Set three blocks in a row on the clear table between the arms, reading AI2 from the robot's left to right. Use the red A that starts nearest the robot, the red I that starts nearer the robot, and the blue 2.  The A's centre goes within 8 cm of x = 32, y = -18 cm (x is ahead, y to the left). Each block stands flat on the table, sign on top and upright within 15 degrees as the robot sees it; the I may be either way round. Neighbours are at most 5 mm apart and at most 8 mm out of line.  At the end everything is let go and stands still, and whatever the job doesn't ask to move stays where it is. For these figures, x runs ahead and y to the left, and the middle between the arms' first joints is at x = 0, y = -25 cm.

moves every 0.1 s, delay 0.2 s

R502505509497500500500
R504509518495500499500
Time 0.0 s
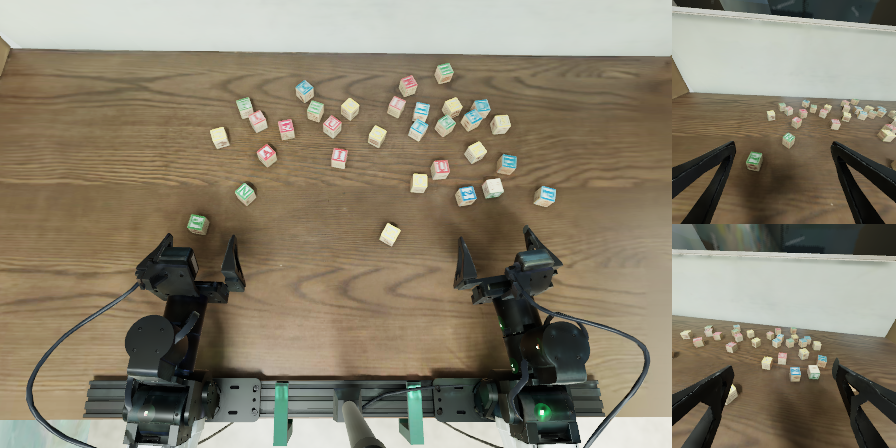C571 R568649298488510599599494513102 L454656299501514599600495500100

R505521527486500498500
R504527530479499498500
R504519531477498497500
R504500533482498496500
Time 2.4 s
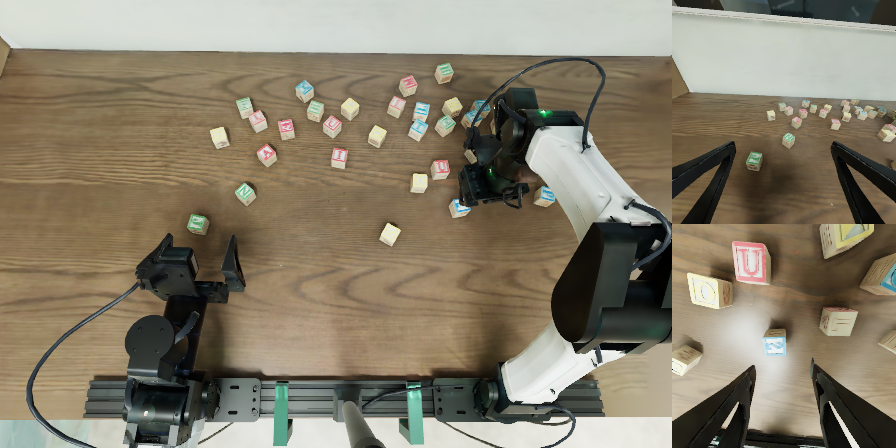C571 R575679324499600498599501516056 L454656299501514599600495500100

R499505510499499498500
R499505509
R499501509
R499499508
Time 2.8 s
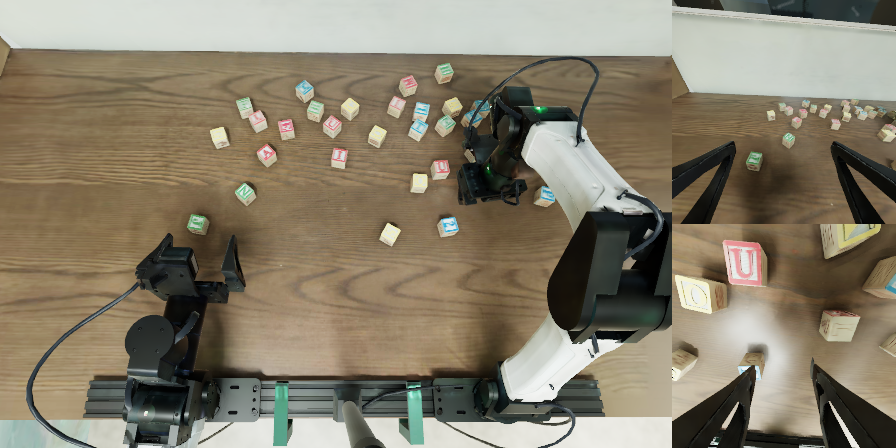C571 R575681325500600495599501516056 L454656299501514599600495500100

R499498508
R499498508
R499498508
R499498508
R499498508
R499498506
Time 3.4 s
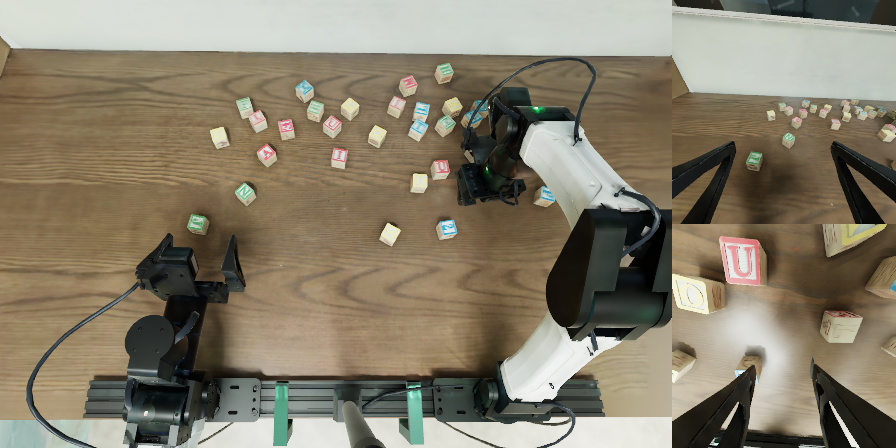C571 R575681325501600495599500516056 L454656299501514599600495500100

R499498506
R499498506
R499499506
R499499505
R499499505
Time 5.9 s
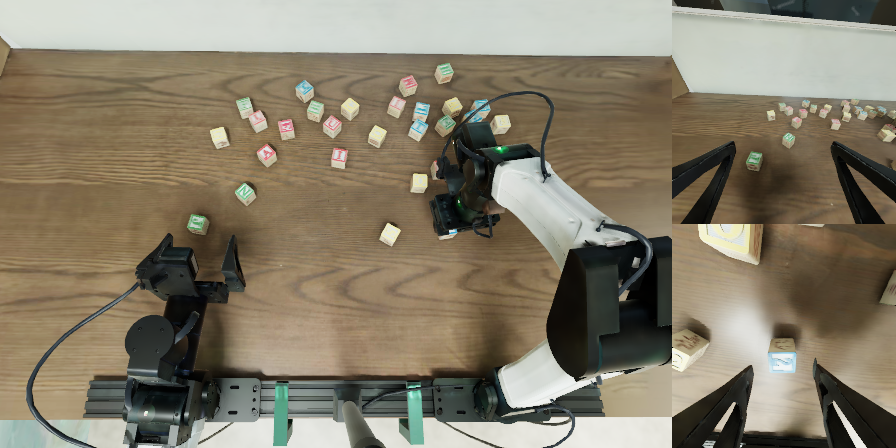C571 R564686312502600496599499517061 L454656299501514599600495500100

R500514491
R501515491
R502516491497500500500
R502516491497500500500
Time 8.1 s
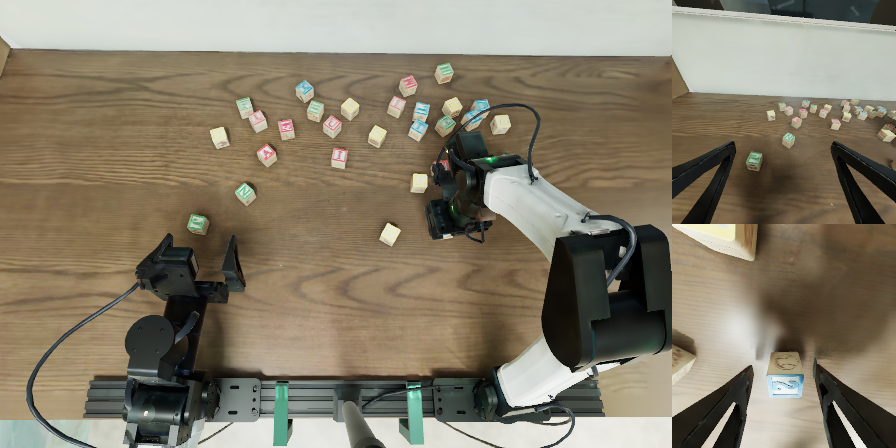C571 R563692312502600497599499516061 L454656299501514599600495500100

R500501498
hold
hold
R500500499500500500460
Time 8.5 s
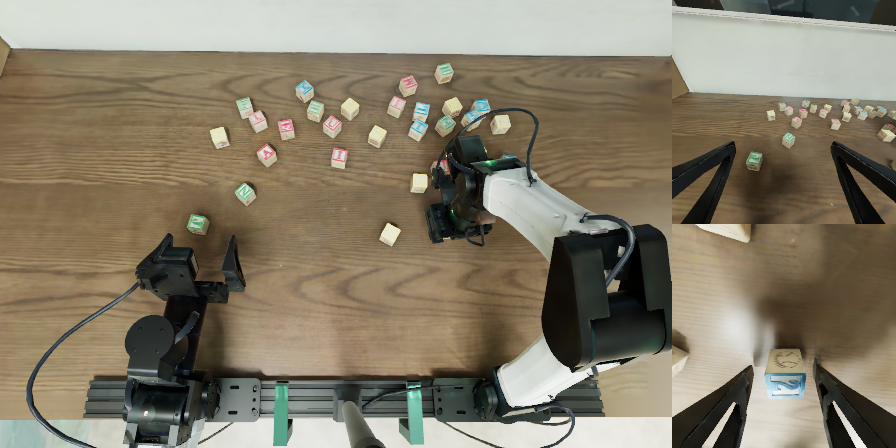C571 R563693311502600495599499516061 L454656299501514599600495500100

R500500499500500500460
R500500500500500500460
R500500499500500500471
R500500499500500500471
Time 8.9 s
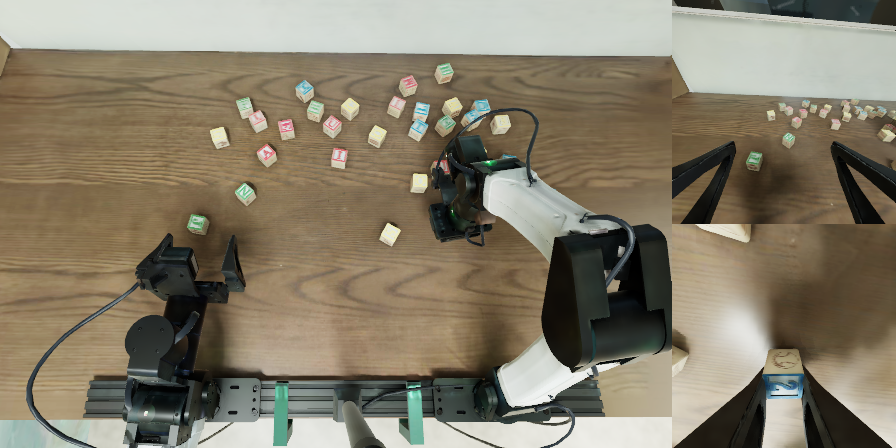C571 R563693311502600495599499516030 L454656299501514599600495500100

R500500500500500500471
R499491503504500501490
R498481506507500501490
R494472507510493501490
R489465509513487501490
R484467507511480500490
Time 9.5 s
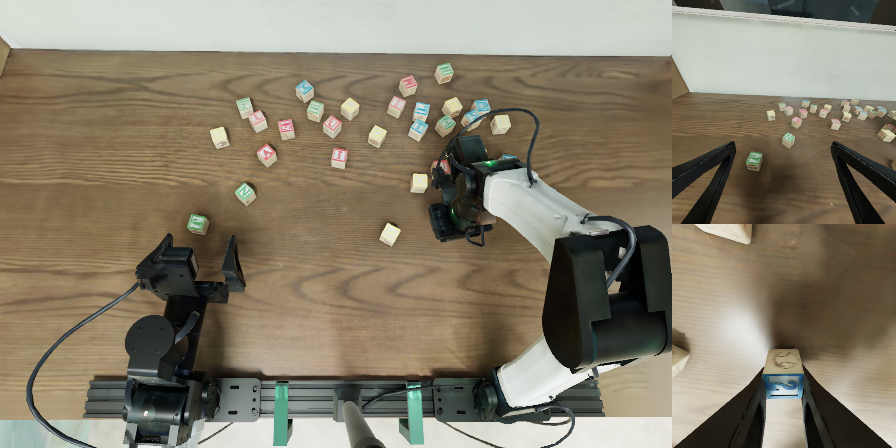C571 R563692311501600497599499516030 L454656299501514599600495500100

R482474504508475499490
R479479502505473498490
R476478504504472497490
R471476508505471497490
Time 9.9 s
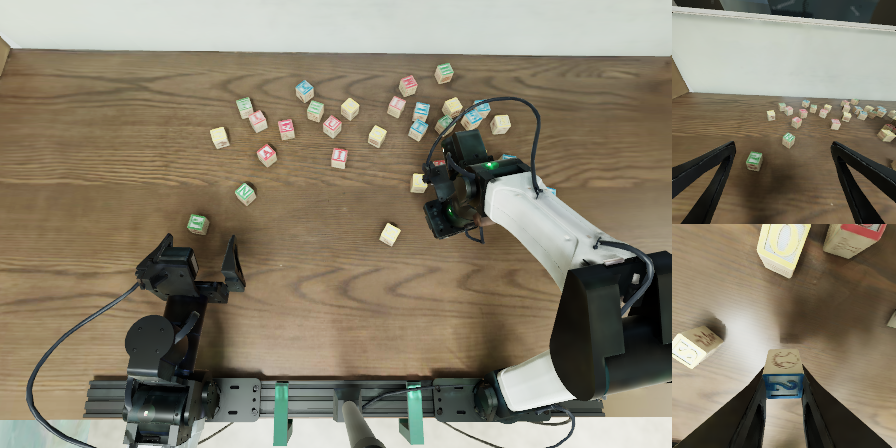C571 R559686312500600505594498534030 L454656299501514599600495500100

R467476512506471498490
R465480510504472498490
R464486507501472497490
R462492506499473497490
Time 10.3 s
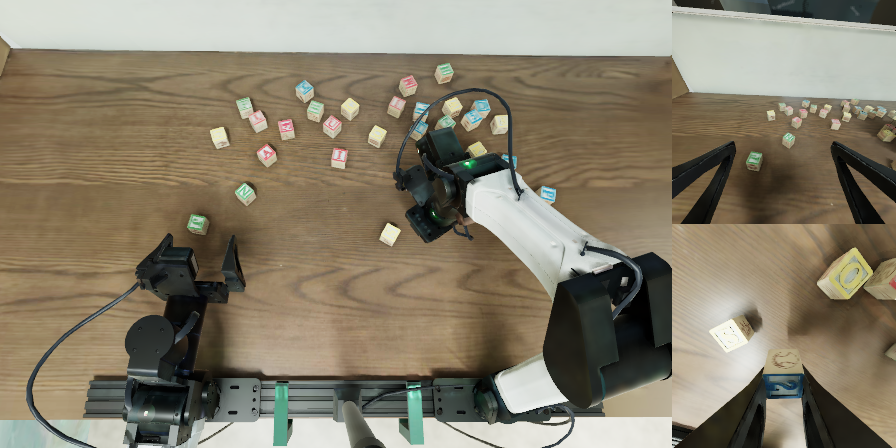C571 R550682311501600506581496559030 L454656299501514599600495500100

R461495505499473497490
R461496505499473498490
R461496505498473498490
R462498505498473499490
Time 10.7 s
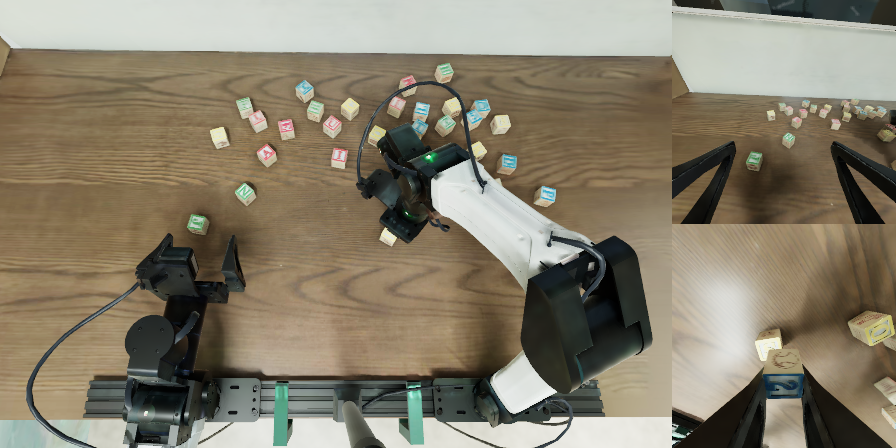C571 R538681311503600503561496579030 L454656299501514599600495500100

R462500506498473500490
R464502505498472500490
R466504504498472501490
R468506504499472501490
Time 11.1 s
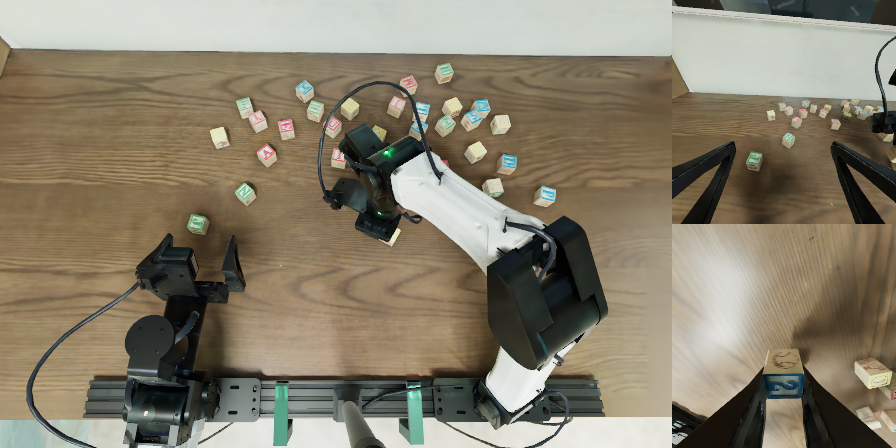C571 R527683311506600499538499593030 L454656299501514599600495500100

R470507503499472502490
R478503503500479502490
R482505504500486502490
R484506506501491503490
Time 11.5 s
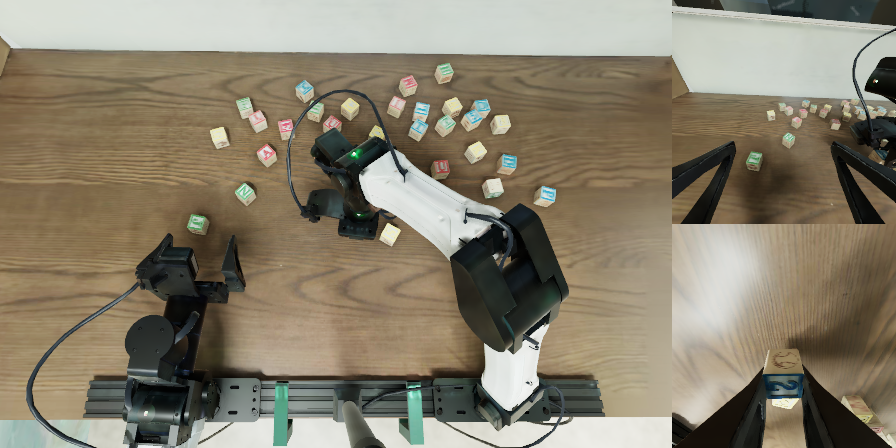C571 R518687311507600498512501599030 L454656299501514599600495500100

R484508506501494502490
R484507505501495502490
R485504505501496502490
R487502506501497503490
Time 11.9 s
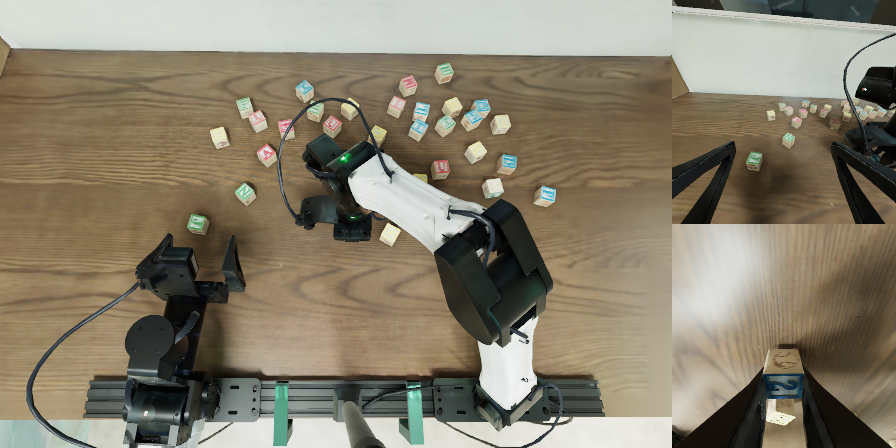C571 R516691311508600497504502600030 L454656299501514599600495500100

R489502507502498503490
R490503507502498503490
R490505506501498502490
R492505503
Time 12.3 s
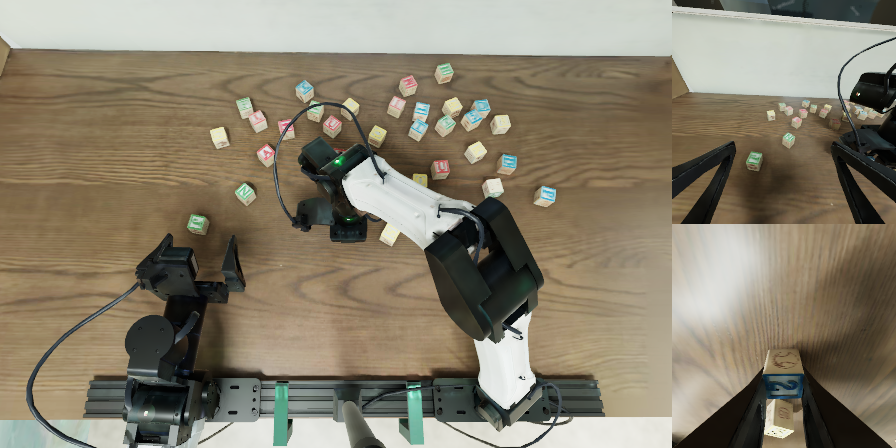C571 R514693312508600498503502600030 L454656299501514599600495500100

R493505503
R494505502
R493505502
R494505502
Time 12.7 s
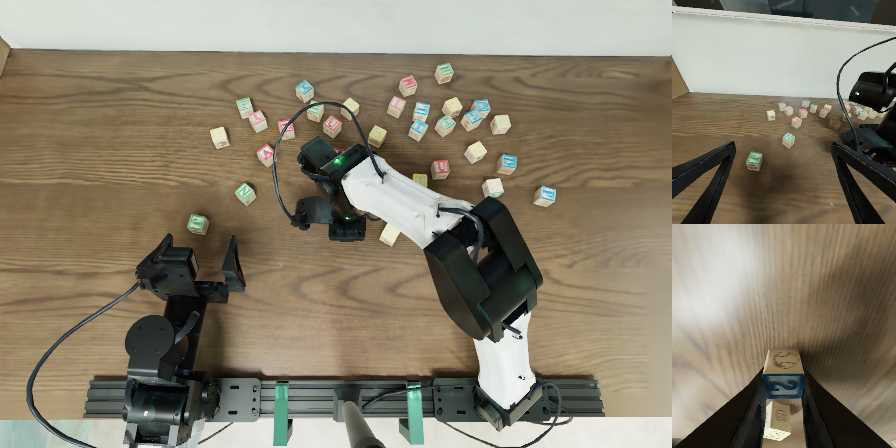C571 R514693313507600499503501600030 L454656299501514599600495500100

R494505502
R494505502
R494505502
R494505502
R495505500
R495505500
R495504500
R495503500500499501514
R495501501500499502511
R495501500500499502524
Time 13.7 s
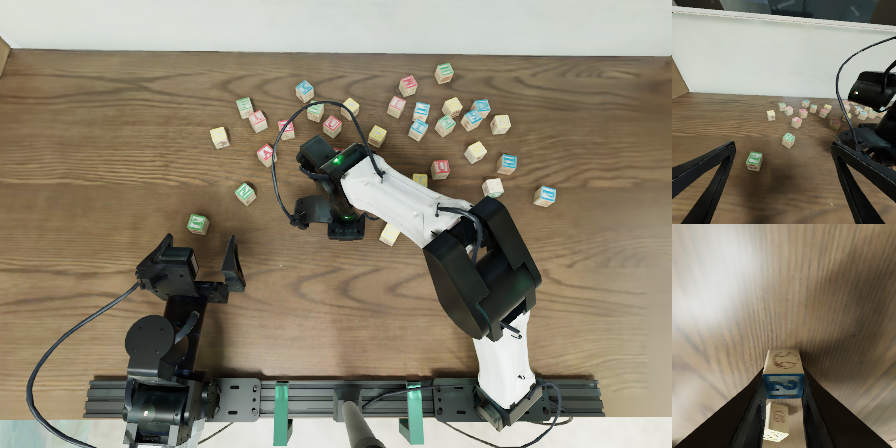C571 R513693313507600499502500600031 L454656299501514599600495500100

R497498499499499501514
R497497499499499501507
R497497499
R496497500
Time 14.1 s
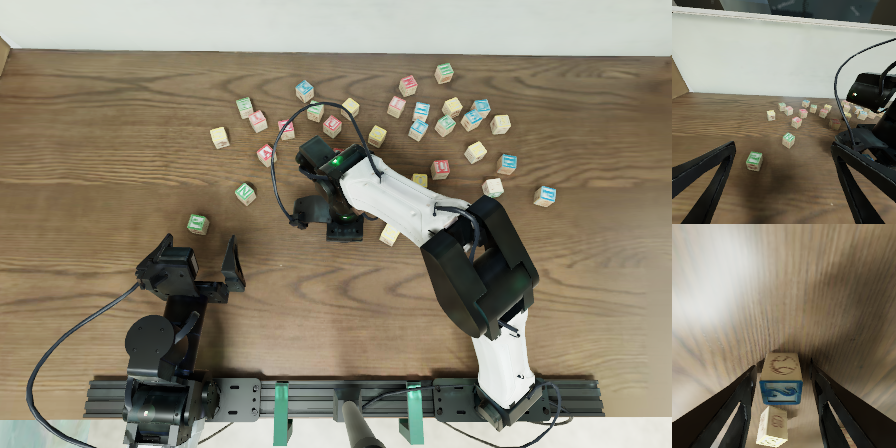C571 R513694314506600500502500600054 L454656299501514599600495500100

R496497500
R495487502502499503526 L507501507
R494478503504499505526 L514503514499501501500
R497465504506500507512 L520511522495503503500
R500453505508501508500 L521519527492502506500
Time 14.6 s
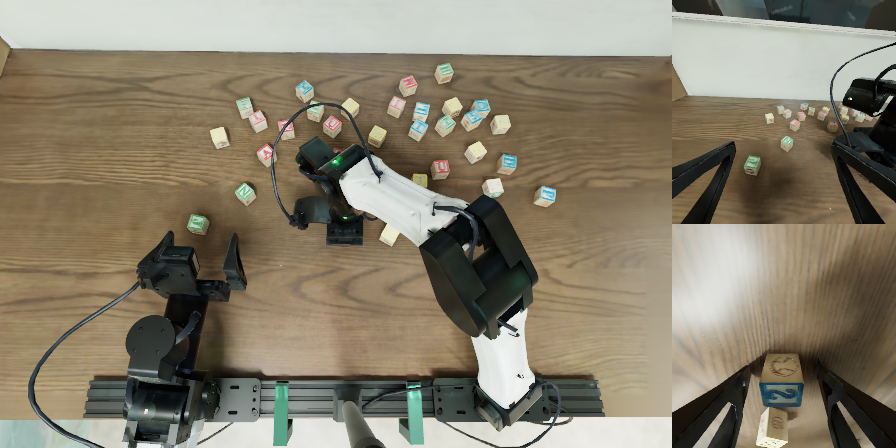C571 R513695313507600499502500600074 L456654300503511599600495497100

R502449505509501509500 L518519524492502506500
R510454501505506506500 L520517524492504509500
R520464497500511503500 L522505527495506510500
R523471496497514501500 L524497528497508510500
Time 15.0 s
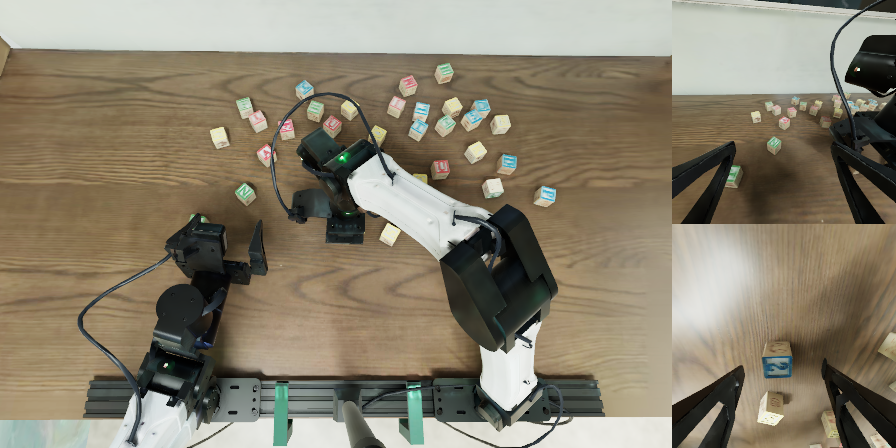C571 R512686315501600506502494600080 L464660308509519598600498491100

R528471497498516501500 L526494530498510511500
R533468496498517502500 L530495531498512511500
R531468497500516502500 L529492528500512510500
R535472494500515502500 L530492526500513510500
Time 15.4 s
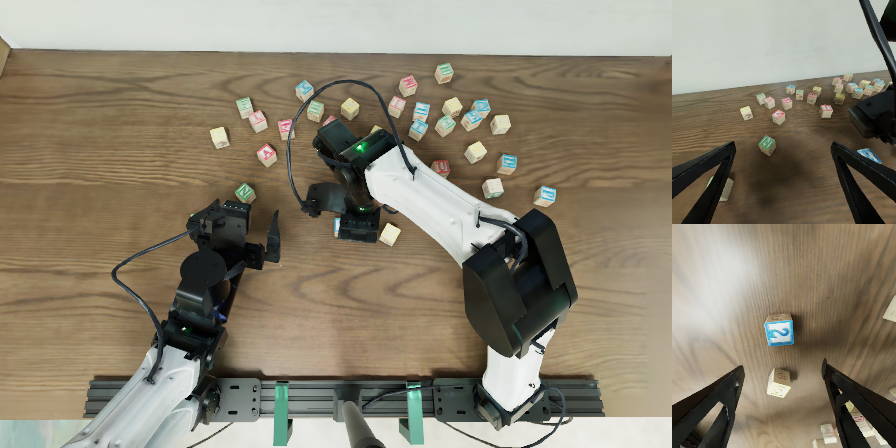C571 R520681313505600501514498599080 L470665316513530595599507485100

R537477491499514502500 L530493525499514510500
R540479489499513501500 L530494526498515510500
R541479490500512502500 L529496524498515510500
R541480489501510502500 L529497523498516510500
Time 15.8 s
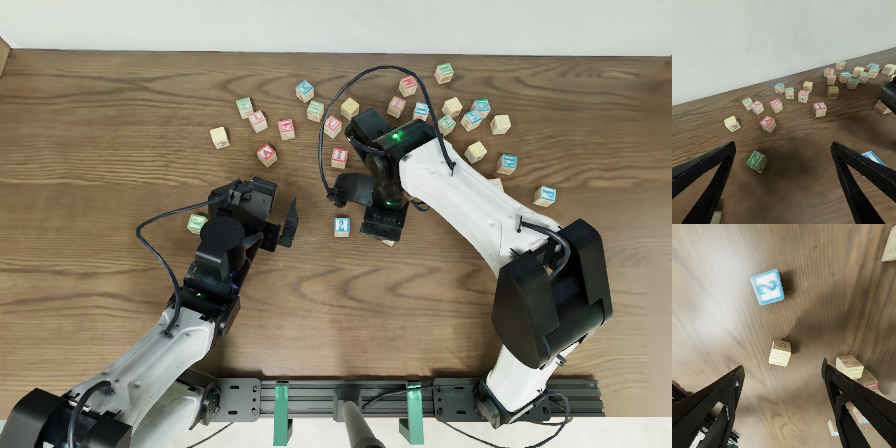C571 R532676312507600498528500596080 L477666324519537591595516473100

R541482489501510502500 L528497522498516510500
R541483489502508503500 L528497521498516510500
R542485488502507502500 L527496521498516510500
R541485488502506502500 L526497520498516510500
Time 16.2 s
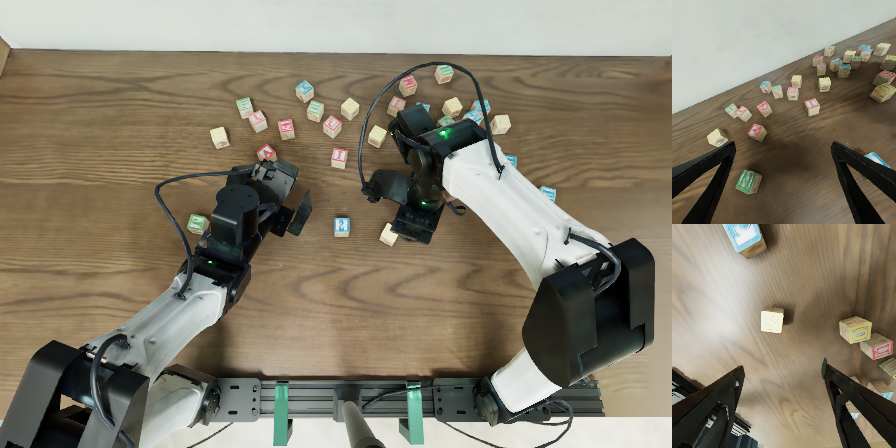C571 R545673310507600497540500592080 L484669330527545585589523460100

R540486488502505502500 L526497520497517510500
R541487488502504502500 L527498520497518511500
R533488489501502502500 L524496518499516509500
R531488489 L524496518499518510500
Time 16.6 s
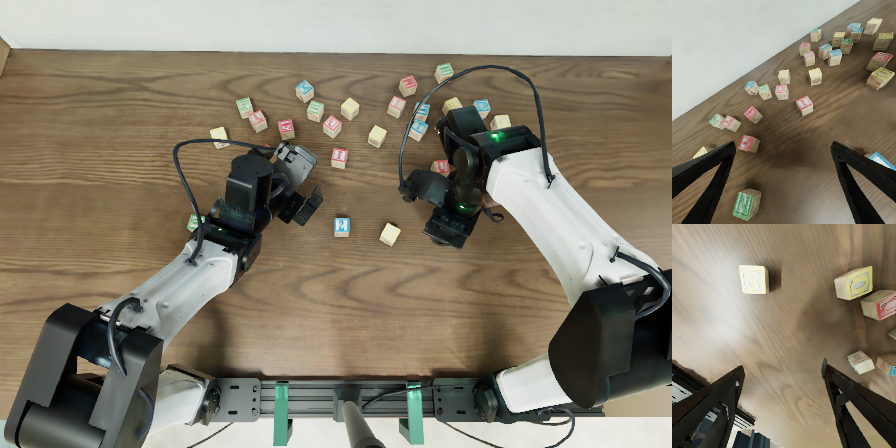C571 R560671308506600496548500588080 L489671335532556577580528447100

R530490489502499502500 L524499518496520512500
R528490488 L525500520496522513500
R523490490502499502500 L525499520497523513500
R512491492502498502500 L523499518496523513500
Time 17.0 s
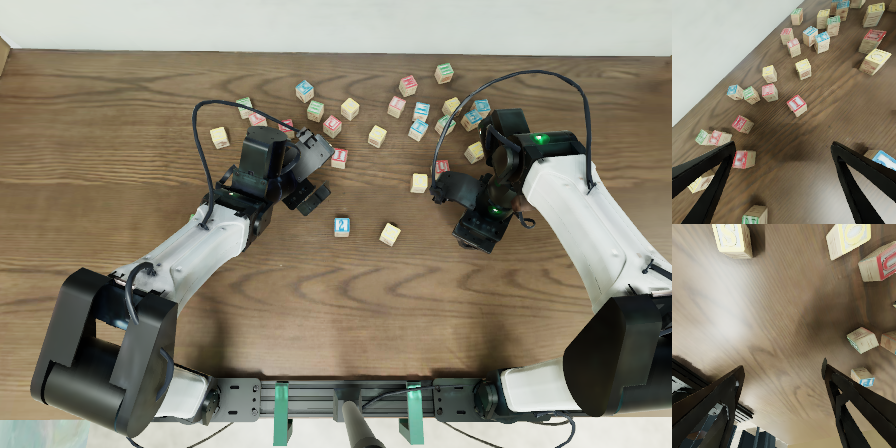C571 R571670306506600496551501586080 L493674340535567566567531432100

R505492493 L522500517496523513500
R500492493 L522500516497523513500
R500492494 L520501515497523512500
R500492494 L518502513496524512462
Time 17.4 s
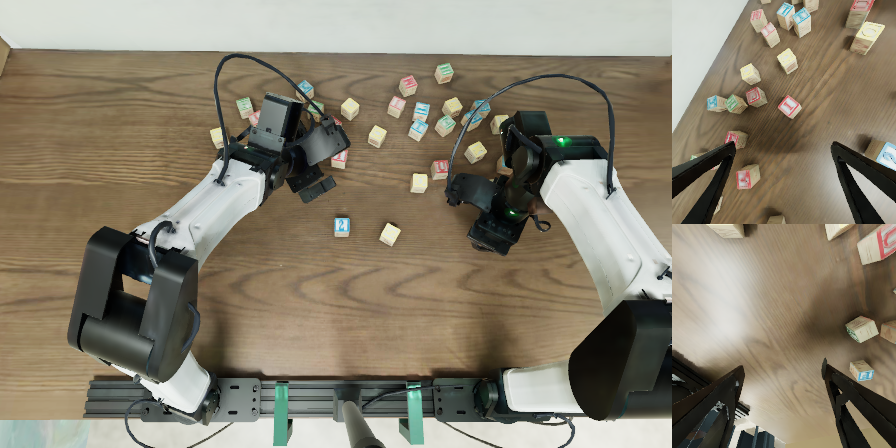C571 R575669305506600496551501586080 L497676344535579550547531418100

R500492494 L517503512496524512462
R500492494 L516504512496524512482
R500492494 L515505511496523512500
R499493496 L513506511496523512500
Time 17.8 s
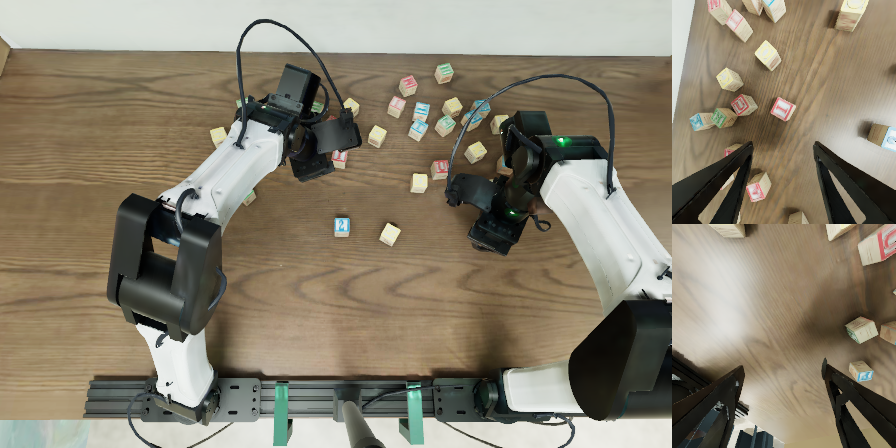C571 R575669305506600496550501587080 L499678346531589533525526407063

R499496497 L510507510496523513500
R499499498 L508508510496522514500
L507509510497522513500
L506508510499517509500
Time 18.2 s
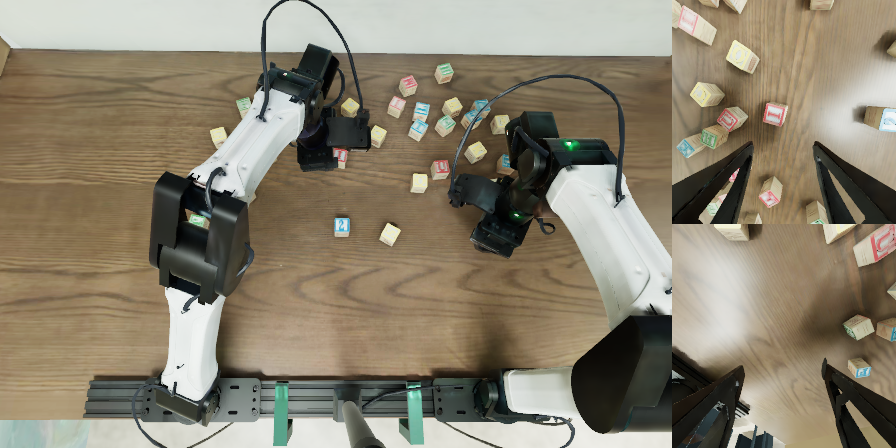C571 R575667304505600498550499587080 L501679347524596517502517401063

L505509509501512505500
L504509507502508503500
L504510505501506503500
L505511504500505503500
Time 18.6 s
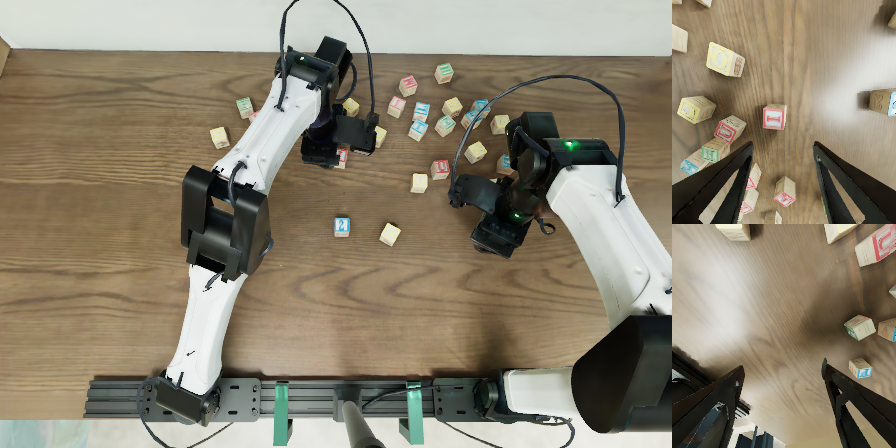C571 R575667304504600498550500587080 L502681350517598510486513402063

L505511503499504502500
L504508501500504501500
L504505501500503501500
L503504500
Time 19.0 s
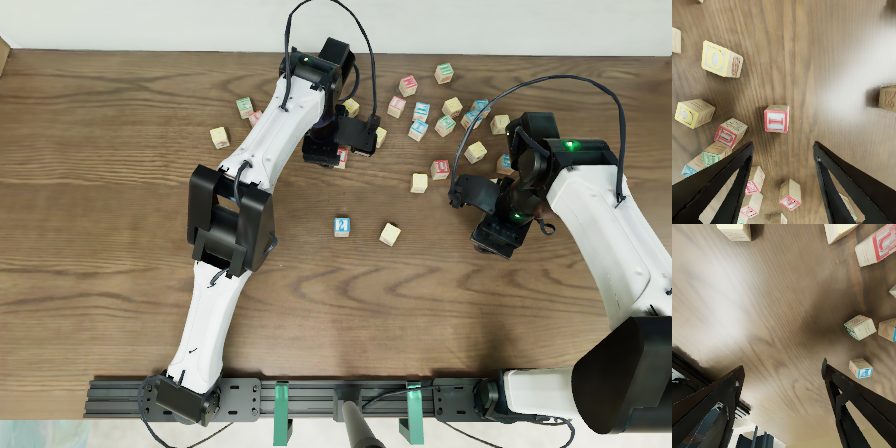C571 R575667304504600498550500586080 L502683351515598510483512402063

L503504500
L504504501
L504504500
L504504500
L504504500
L504504500
L504504500
L504503501
L503503501
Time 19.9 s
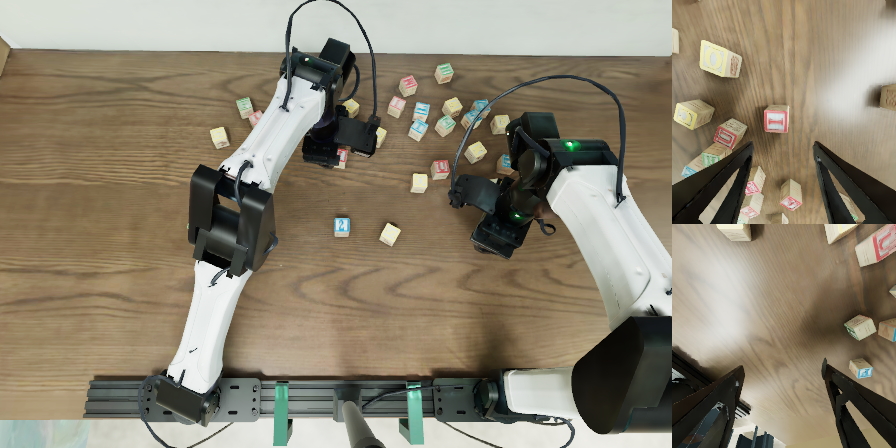C571 R575667304504600498550500586080 L502684351515598510482512402063

L503503501
L503503501
L502503500
L502503501
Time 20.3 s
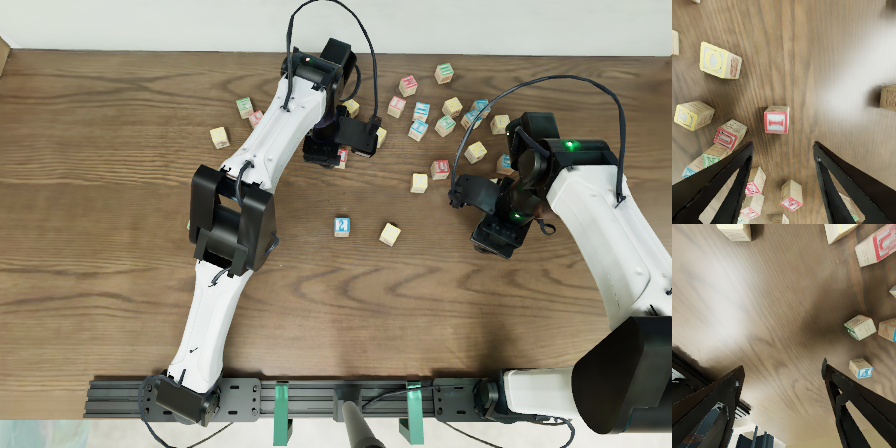C571 R575667304504600498550500586080 L502684351515598510482512402063

L502504500
L502503500
L502503500
L502504500
L502503500
L502503500
L502504500
L502504500
L502503500
L503509502
L505515506500503500500
L505523506
L505528506
L504529505
L502531499
L500530495497502501500
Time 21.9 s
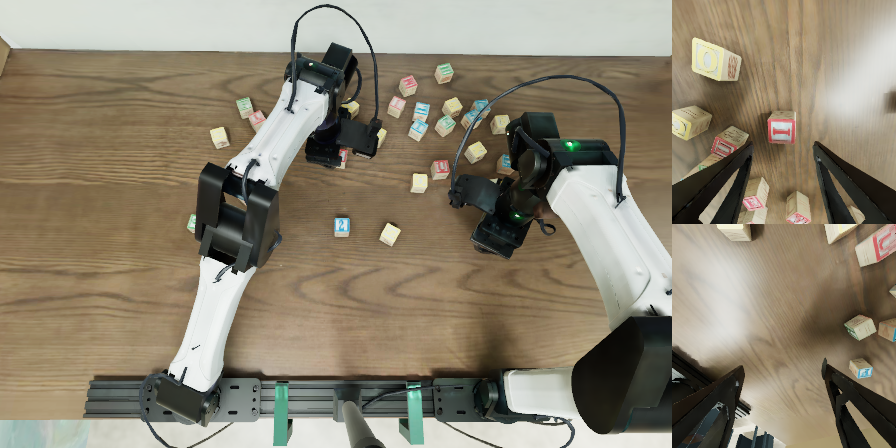C571 R575667304504600498550500586080 L503689354515598511481514403063

L500527494496502501500
L500520495497502501500
L501516496
L501514495498501501460
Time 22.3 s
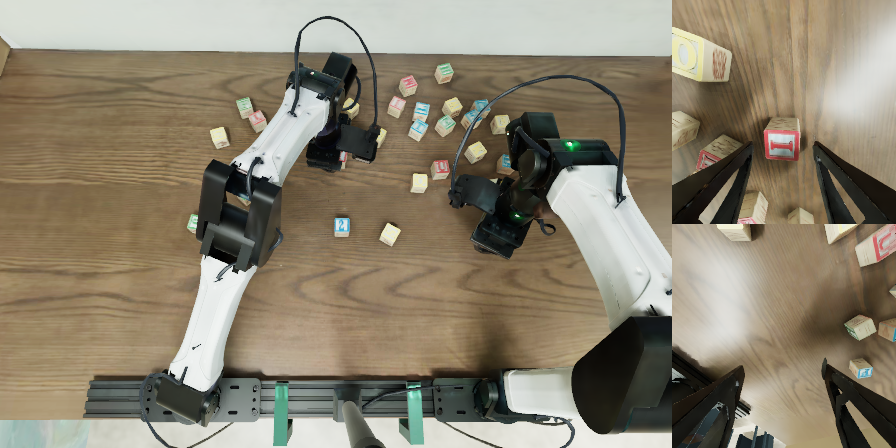C571 R575667304504600498550500586080 L504694354515598511480514403063

L500513495498501501460
L500512495498501501460
L500511495498501501470
L500511495498501501470
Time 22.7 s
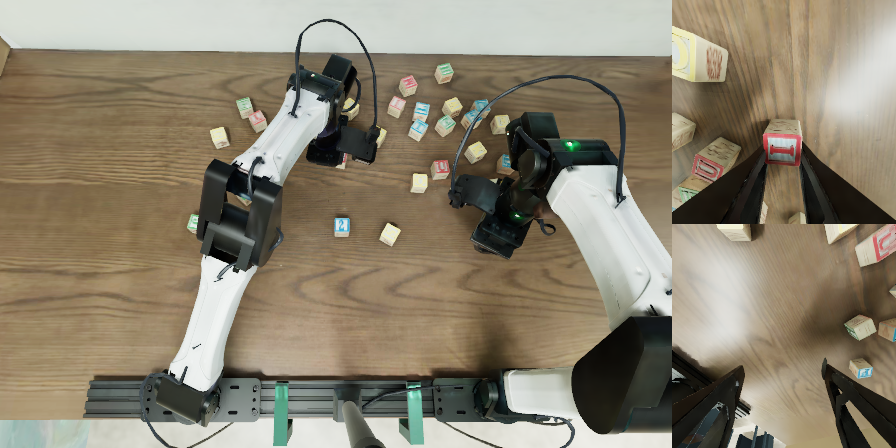C571 R575667304504600498550500586080 L504695354515598511480514403031

L500511495498501501470
L501501497500501500490
L502490498502501499490
L499474488503498498490
L497458478503495497490
